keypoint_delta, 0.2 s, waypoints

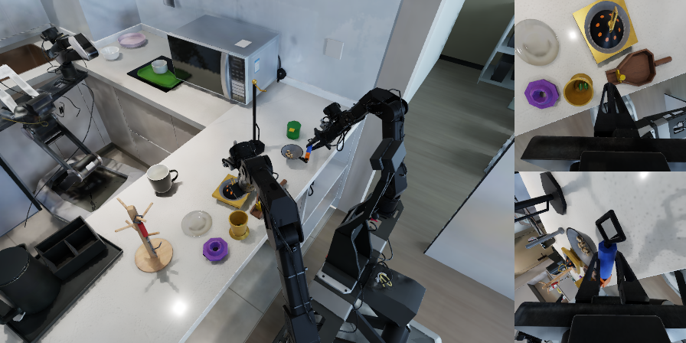R 239 930 1025, -71 70 -3, 69 70 -19, 20. L -39 817 687, -16 88 45, 82 -14 56, 0. Camera 996, 1 73 69, 100 -1 0

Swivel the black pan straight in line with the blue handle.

R478487477513511483486484495 L497493519509501502508501503
